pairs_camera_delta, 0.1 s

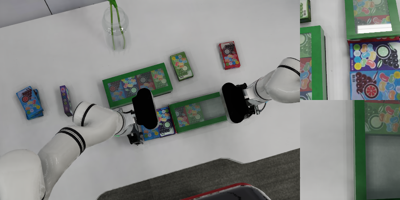R 260 8 1095, -7 16 98, -27 -95 14, 60. L -36 80 1075, 25 13 96, 25 95 -19, 30. Camera 1077, 0 -27 -96

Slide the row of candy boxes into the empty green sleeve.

R: position x=-2 y=-1 z=+0 rotation rx=+0.1 ry=-0.2 rz=+0.1 grip=+1 | L: position x=+0 y=+0 z=+0 rotation rx=+0.0 ry=+0.0 rz=+0.1 grip=-2
